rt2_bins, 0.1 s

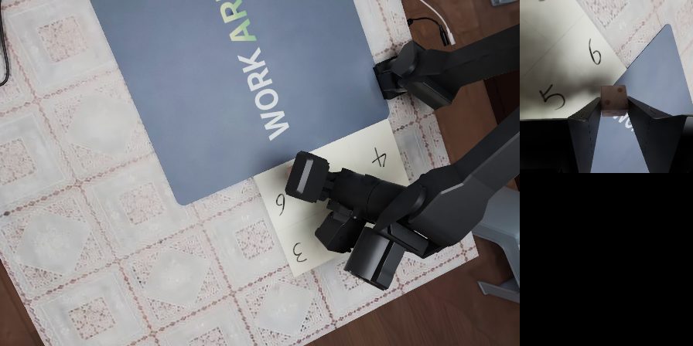R 231 81 65, 31 -28 -91, 67 -61 42, 27. Camera 427 -85 748, -18 18 -97, -89 38 24

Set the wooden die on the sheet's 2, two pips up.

0 123 140 127 143 116 131 190
